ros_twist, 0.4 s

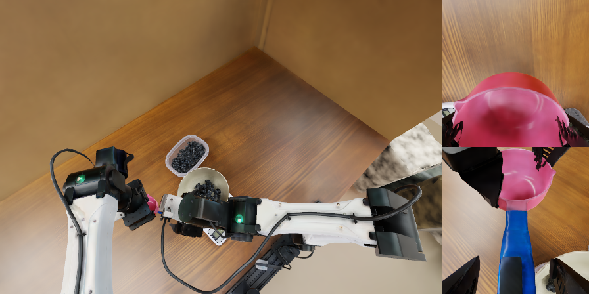R 285 15 155, 56 48 -67, 65 -76 1, 55. L 356 74 151, -6 -4 -100, 99 -15 -5, 72. Camera 144 -32 766, 33 -28 -90, -64 -77 0

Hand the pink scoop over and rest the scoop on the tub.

right_twist: {linear: {x: 0.001, y: -0.001, z: 0.000}, angular: {x: 0.00, y: 0.00, z: 0.00}}
right_gripper: {position: 0.015}
left_twist: {linear: {x: 0.000, y: 0.000, z: 0.000}, angular: {x: 0.00, y: 0.00, z: 0.00}}
left_gripper: {position: 0.031}
